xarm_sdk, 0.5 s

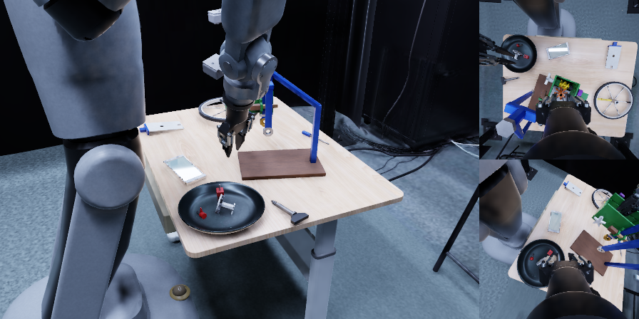R 297 -64 143, 7 40 -91, 90 38 23, 33. L 413 138 201, 0 -3 -100, -6 100 -3, 27. Camera -24 -905 628, 33 81 -49, 93 -38 -1
right.set_servo_cartesian([297.2, -64.1, 142.9, 165.9, -19.5, 117.5])
right.set_gripper_position(276)
left.set_servo_cartesian([412.6, 137.9, 200.9, -178.3, 0.0, -176.3])
left.set_gripper_position(228)

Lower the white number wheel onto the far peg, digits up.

right.set_servo_cartesian([284.5, -111.9, 100.0, 166.1, -23.9, 136.8])
right.set_gripper_position(278)
left.set_servo_cartesian([412.5, 137.9, 200.8, -178.3, 0.0, -176.4])
left.set_gripper_position(235)
